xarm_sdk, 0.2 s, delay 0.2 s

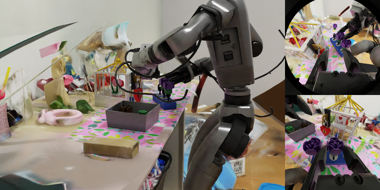R 198 -80 89, 82 47 -33, 51 -86 2, 37. L 227 37 133, 2 -91 -42, -100 -2 0, 36. Camera -66 1226 368, 26 -94 -24, -96 -26 0
right.set_servo_cartesian([198.1, -79.6, 88.6, 177.0, -70.6, 33.3])
right.set_gripper_position(382)
left.set_servo_cartesian([226.7, 37.4, 132.5, 179.8, -64.9, -88.7])
left.set_gripper_position(371)

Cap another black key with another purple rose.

right.set_servo_cartesian([199.5, -79.7, 84.4, 178.1, -72.3, 32.8])
right.set_gripper_position(314)
left.set_servo_cartesian([226.7, 37.4, 132.5, 180.1, -64.9, -89.0])
left.set_gripper_position(363)
